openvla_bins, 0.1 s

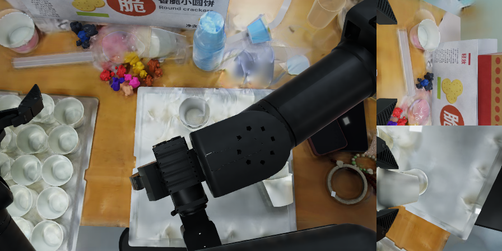R -54 89 679, -15 8 99, -92 35 -16, 65. L -361 -88 705, 9 -63 77, 100 8 -5, 108. Camera 798, 0 -24 -97

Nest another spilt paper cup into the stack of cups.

130 121 124 141 120 126 128 128 128 128 128 128 128 255
